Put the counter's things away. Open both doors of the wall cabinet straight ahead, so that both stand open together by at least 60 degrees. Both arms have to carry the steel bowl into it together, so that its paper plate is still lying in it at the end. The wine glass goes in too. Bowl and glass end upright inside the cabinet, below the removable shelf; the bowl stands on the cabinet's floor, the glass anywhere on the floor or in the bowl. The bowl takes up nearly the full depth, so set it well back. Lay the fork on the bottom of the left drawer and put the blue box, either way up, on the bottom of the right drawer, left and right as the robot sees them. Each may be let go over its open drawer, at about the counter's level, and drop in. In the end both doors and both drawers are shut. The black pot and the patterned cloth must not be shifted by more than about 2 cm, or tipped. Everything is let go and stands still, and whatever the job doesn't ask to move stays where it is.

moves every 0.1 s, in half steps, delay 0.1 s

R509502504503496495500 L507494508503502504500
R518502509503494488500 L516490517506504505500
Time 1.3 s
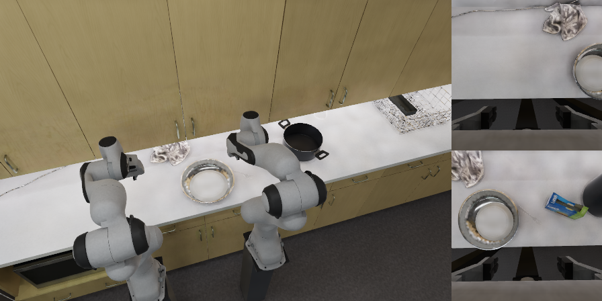C551 R526819502499600499596501527078e557733392 L382815461499600503596500528079e416734349

R542506518507482472500 L539476539514508513460
R563508526511472459500 L561464558520510518460
R586512537512462443500 L590446581529512523463
R601516544512454433500 L606434593537514525484
R608518548508448428500 L617428598542514523506
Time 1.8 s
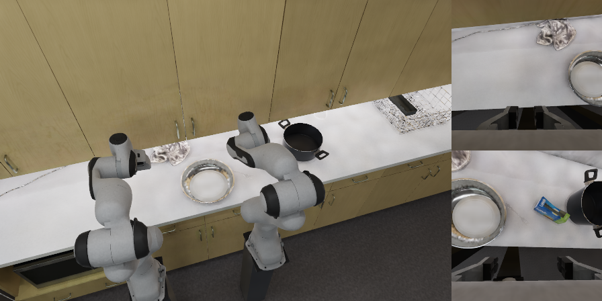C551 R537819506524597508588475541078e554733392 L392808472489598518597507521023e418734348

R609520546502446426500 L620424596545514522500
R608520543495444427500 L619424593546514515500
R607520540493442428500 L620424591548512512500
R603518539487440430500 L621424589548512506500
R603516536485440430500 L626424589546514502500
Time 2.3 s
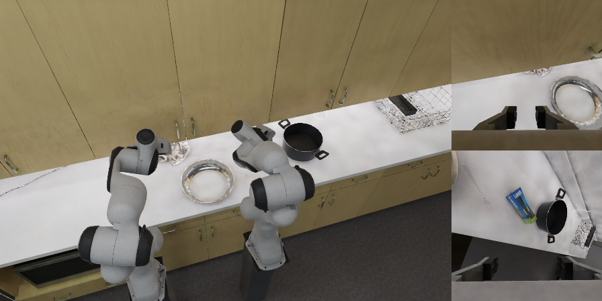C551 R557820515561576523549441565078e546731397 L415793489483585549598511515025e420734348

R595514533480444435500 L623428586544514497500
R588514529479446439500 L620430587542514491500
R573512524479454448500 L602442578537512489500
R559512520481460457500 L584452569530510488500
R540512513483470470500 L558468555520506490500
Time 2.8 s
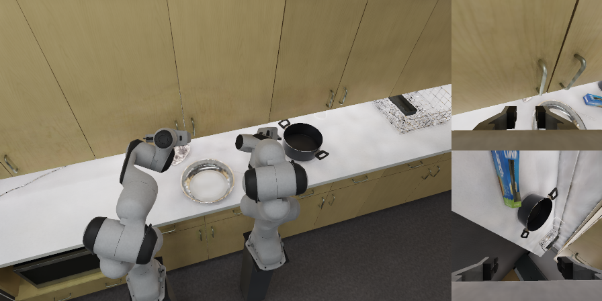C551 R573821521577551538502438579078e542729403 L437779502492569572600504507025e422733352

R529510509485478480500 L539480543515504492500
R516510503490486489500 L520490532507500495500
R509508500492490494500 L509498522
R504506500495492497500 L503502517
R505506498496494498500 L502504514
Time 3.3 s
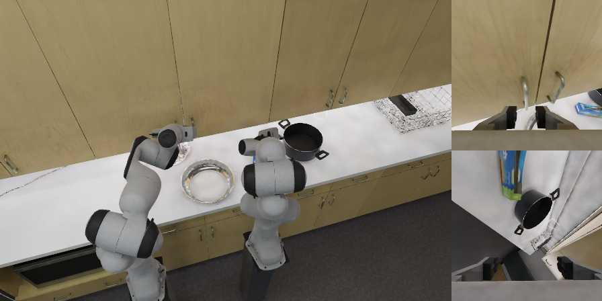C551 R575821522578547542491442581078e541728406 L442775506496565576600500505025e423732356

R505506498496496498500 L501504512
R505506498 L501504512
R504506497 L502504510
R504506497 L501504507
R501504498 L500502504
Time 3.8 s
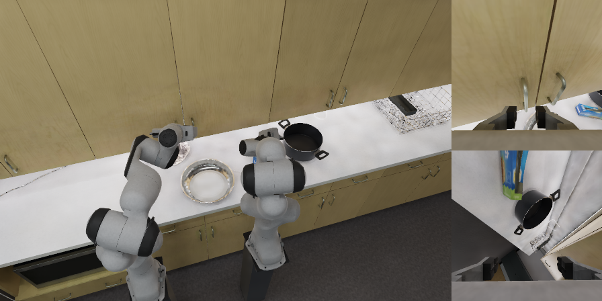C551 R576822522577547543489443582078e540728406 L442776507495565576600500506025e423732357

hold
hold
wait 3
R504498497504504506500
R508496497507508512500
R514488494518516527500
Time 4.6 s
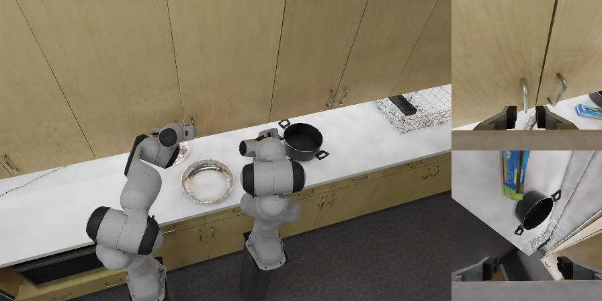C551 R576822522577547543489443582078e540729405 L442776507495565576600500506025e423731358

R520478490527526540500
R525464490539534557500
R525452490548538565500
R524444492553540570500
R524444492556542573500
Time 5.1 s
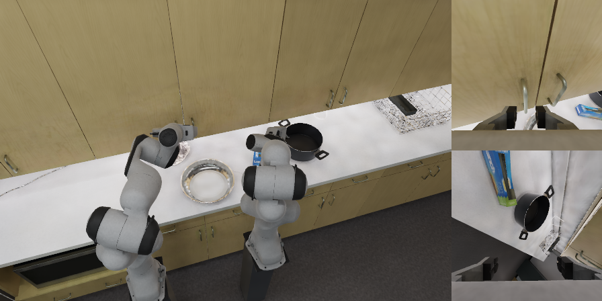C551 R580819521569560541518431571078e541730400 L442776507495565576600500506025e423731358

R524448492556542573500
R524452492555542575500
R525458490554542577500
R525464490553540579500
R525468490552538581500
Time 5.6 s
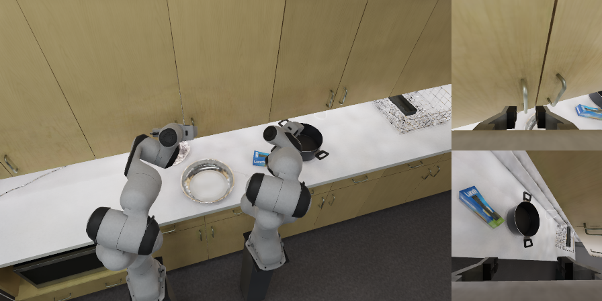C551 R586809521550572549563432537078e544733391 L442776507495564576600500506025e423731358

R521472493549536582500
R520476496549532583500
R517480502548530585500
R522486509549526588500
R526492515549524588500
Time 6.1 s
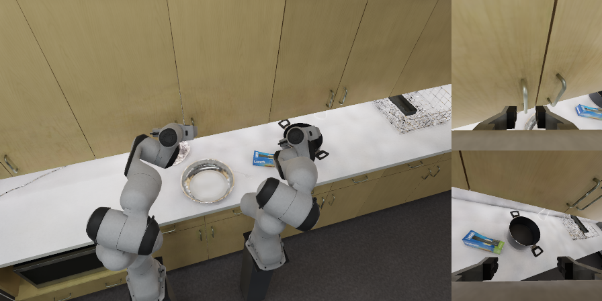C551 R596802520525571566595468499078e556738384 L442776507495564576600500506025e423731358

R538502527544520588500
R548512539542516587500e674562493
R563528563538508578500
R573540584532504571500
R582560611525498559500
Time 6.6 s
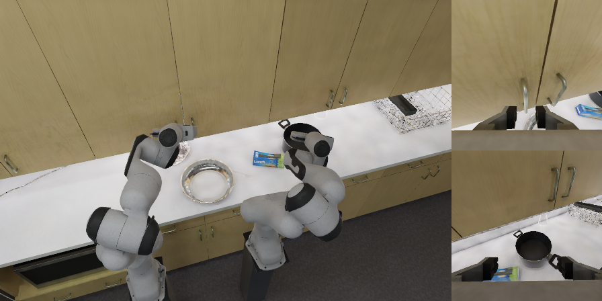C551 R607802525505557582598513485078e578745383 L442776507495565576600500506025e423731358

R586574630519492547500
R585586645516490532500
R584592654513488519500
R575594654511488510500
R569592651510488503500
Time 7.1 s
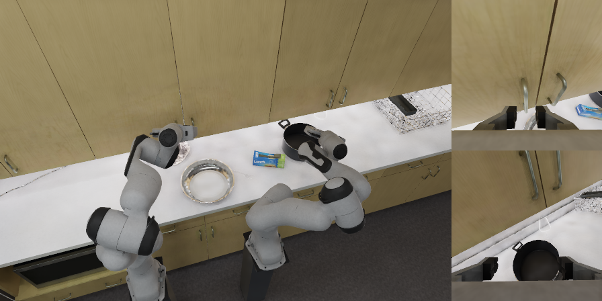C551 R625814545494546589594534490078e609760399 L442776507495564576600500506025e423731358

R557586641510490498500
R549580633510492494500
R542576625509494491500
R538574623508494488500
R533574625509496486500
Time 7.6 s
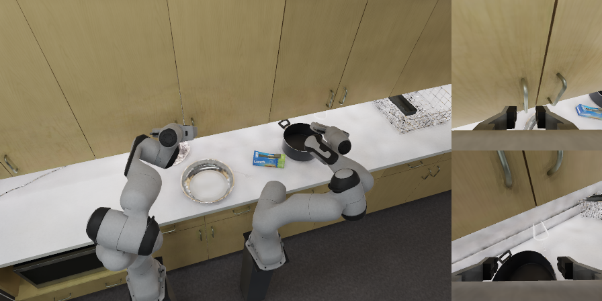C551 R639826568494540591596528494078e623776422 L442776507495564576600500506025e423731358

R531572628510498485500
R528572631511500481500
R526570635510500480500
R527566637510502478500
R526562639511504477500
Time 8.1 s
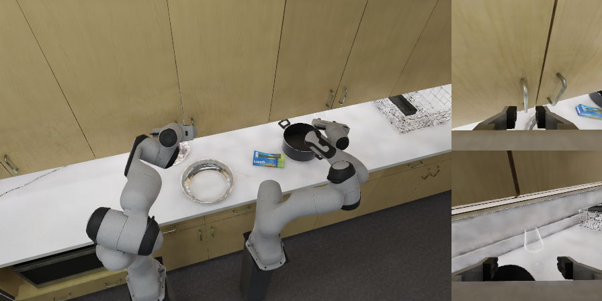C551 R647832584500535594598517494078e625787438 L442776507495564576600500506025e423731358

R524558634512506475500
R520558629512508475500
R511552607510508480500
R502548588507506486500
R494540559504502491500
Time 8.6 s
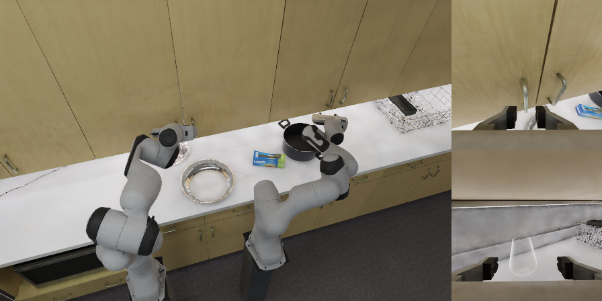C551 R653837603510527596599503489078e622798457 L442776507495565576600500506025e423731358

R490534540
R487530527
R482526523
R475524524
R473524525
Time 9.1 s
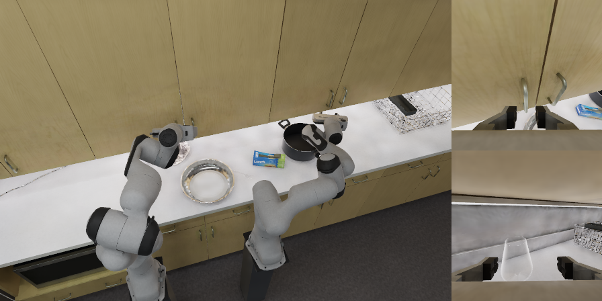C551 R655839606513525596599499487078e620803462 L442776507495565576600500506025e423731358

R473522523
R481518517
R493510510
hold
R506498496
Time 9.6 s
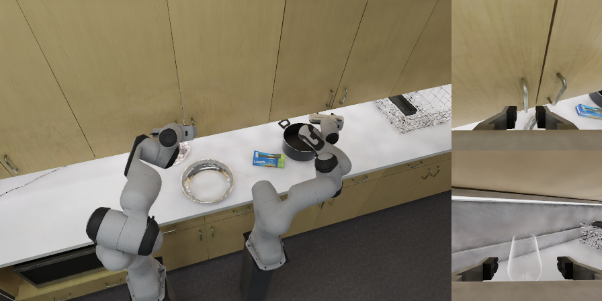C551 R651842609511525596599500489078e619806464 L442776507495565576600500506025e423731358

R506496496
R502496496
R497498496
R497498496
R497498496
R497498496
R497498496
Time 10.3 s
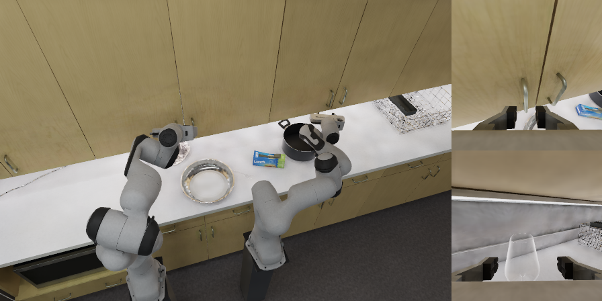C551 R652842609511525596599500488078e619806465 L442776507495565576600500506025e423731358

R497498496
R497500496
R495500496
R495500496
R496498498
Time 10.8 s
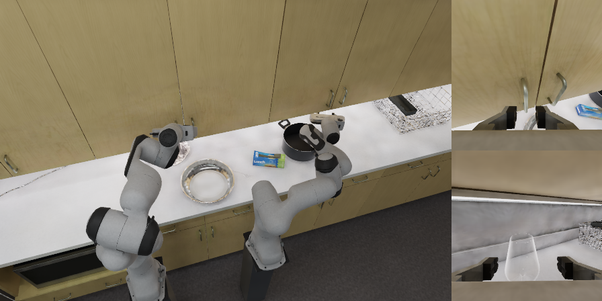C551 R652842609511525596599500489078e619806464 L442776507495565576600500506025e423731358

hold
hold
hold
hold
hold
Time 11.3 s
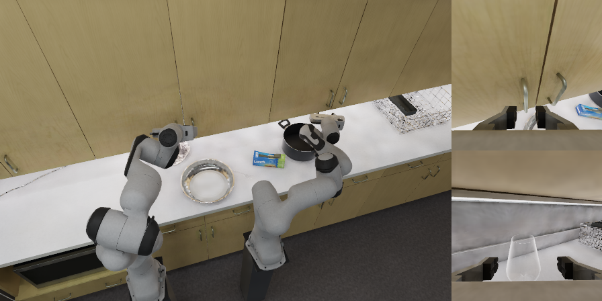C551 R652841609510525596599500489078e619805464 L442776507495565576600500506025e423731358

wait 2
R493506501497500501500 L500506509
R486508502497498501500 L499512515
R486512520 L498522528
R489516537497502501500 L497530539502502501500
R498518555497506501500 L497532547
R506520571500510500500 L498532550504504500500
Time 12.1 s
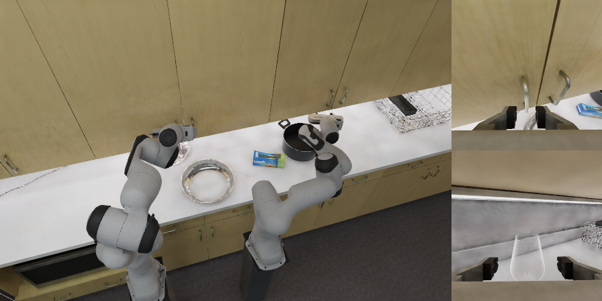C551 R649843611509527596600500491078e617806466 L441779509495565576600501505025e423731361

R511520579502514501500 L502526547
R515522580502514501500 L503520544
R518524569502514501500 L505508536
R520526554502514501500 L507500528
R520522536502512501500 L507496523
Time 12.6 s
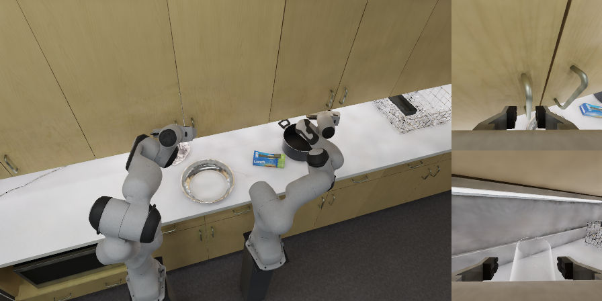C551 R649844621512527595599499488078e611809475 L440784513496566575600501504025e423729367

R520520523502510501500 L507494519
R517516515502508501500 L507494519
R514514511502506501500 L504496515
R510512511 L504500511
R507510512 L502500505
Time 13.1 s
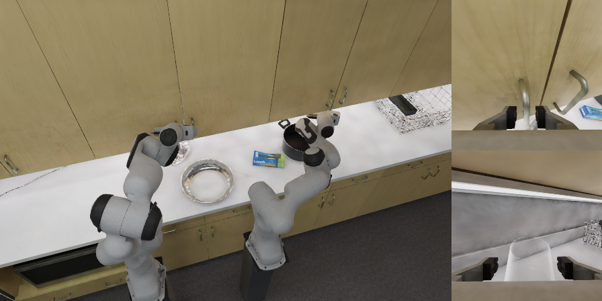C551 R651845623514528595599499485078e608812479 L441783516497564577600501504025e424729369

R506508512
R507504508
R509500504
R509496500
R505494498
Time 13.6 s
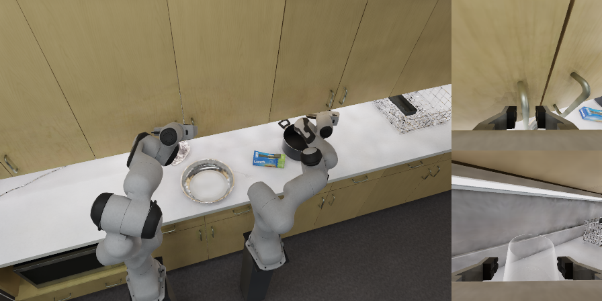C551 R651847624516527595599500484078e606814480 L441783516497564577600500504025e424729370

R501494498
R498496499
R496498498
R496498498
R496500498
R496500498
R496500498
R496500498
R496500498
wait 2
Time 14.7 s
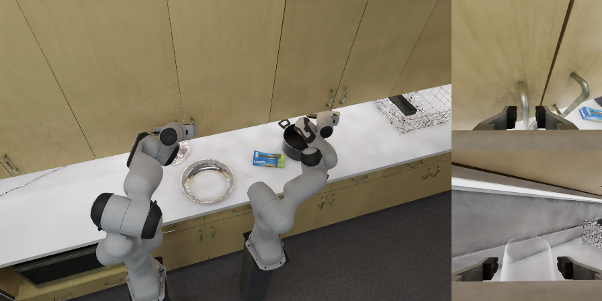C551 R651847624516526595599500483078e606815481 L441783516497564577600500504025e424729369

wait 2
R502498496
R502498496500500500495 L499504497498502499495
R502498496500500500495 L499504497498502499495
R501498498500500500491 L498502499498502499491
R500498500500500500491 L496502500497500501494
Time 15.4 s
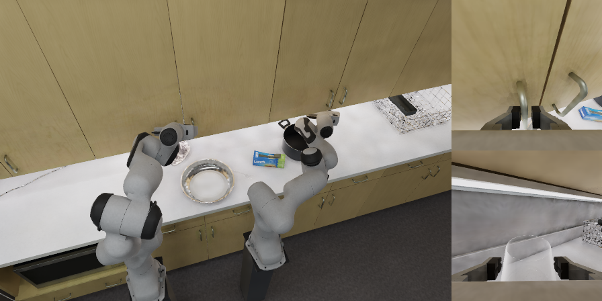C551 R651847624516527595599500483070e606814480 L442783516497564577600500504016e424729369

R500498500500500500495 L497502501499500502493
R500500500500500500491 L499502502499502502495
R500500500500500500495 L499502502500500500495
R500500500500500500495 L499502502500500500495
R500500500500500500495 L499502502500500500506
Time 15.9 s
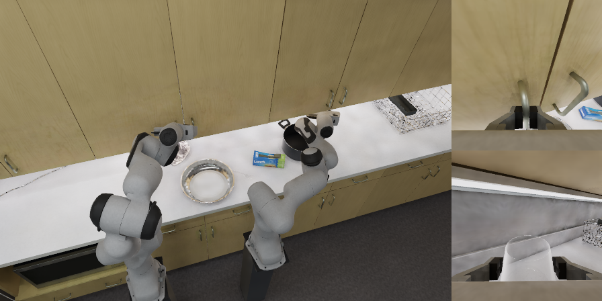C551 R651847624516527595599500484065e607814480 L441783516497564577600500504008e423729369

R500500500500500500506
hold
hold
R498486499 L504500487
R499474497500498500500 L507498472500496500500
R500464496 L511498436500492500500
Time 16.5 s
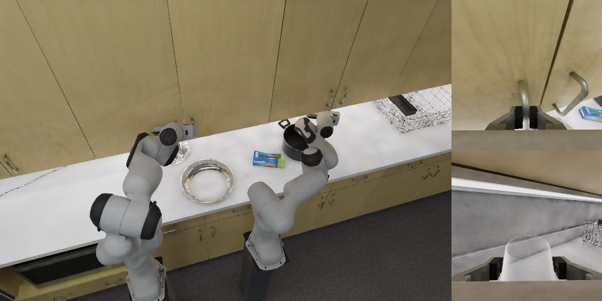C551 R651846624515527595599500484065e607813480 L441783515497564577600500504008e424730366

R500460496500496500500 L515500400500488500500
R500468496 L514500369500482500500
R499482497 L513500349500480500500
R498492499 L505500338502478501500
L499500335503480499500
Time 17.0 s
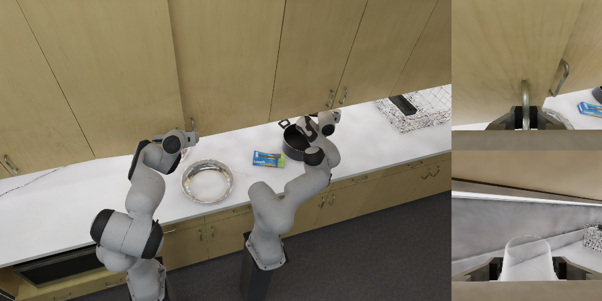C551 R651841623515526595599499485065e608810479 L443783501492565575599501510008e426734353

L490500337504480500500
L483498341504482500500
R500496500 L476498351504484500500
R502496501 L473498363505484498500
R502496501 L474500392506488496500
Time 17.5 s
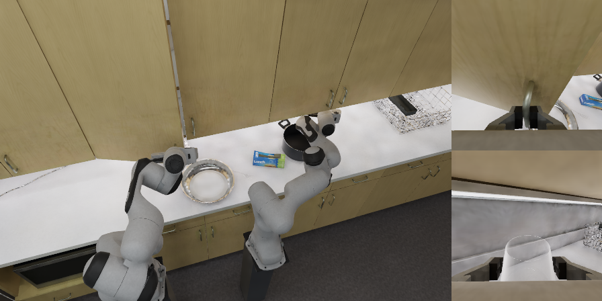C551 R651841623514527595599499486065e609810478 L442783474483566573598502521008e422751325

L477500418506490496500
L485500448506494496500
L490500471505496498500
L494500484
L495500491
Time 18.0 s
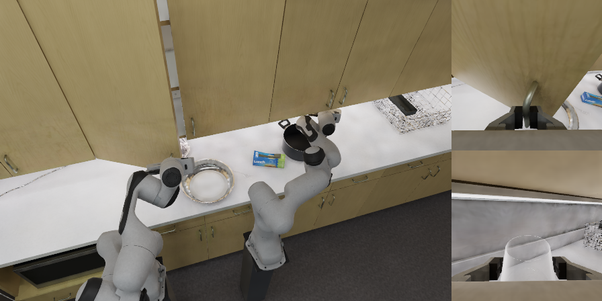C551 R651841623514527595599500486065e609810478 L439783464481565574597501523008e417762314

L496500494
L496500494
L496500494
L496500494
L498500495
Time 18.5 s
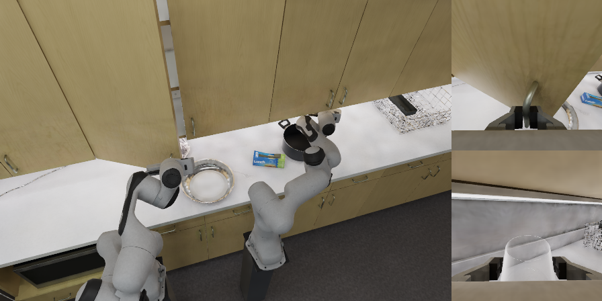C551 R651841623514527595599500486065e609810478 L439783464481564574597500524008e417763313

hold
hold
hold
hold
hold
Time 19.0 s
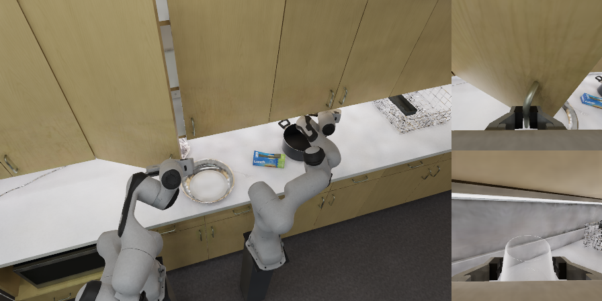C551 R651841623514527595599500486065e609810478 L439783463481564575597500525008e417764313

R503500499 L500500500500500500527
L500500500500500500527
L503492490500498500520
L507480481501494498500
R511498487499500497500 L518458462500488500500
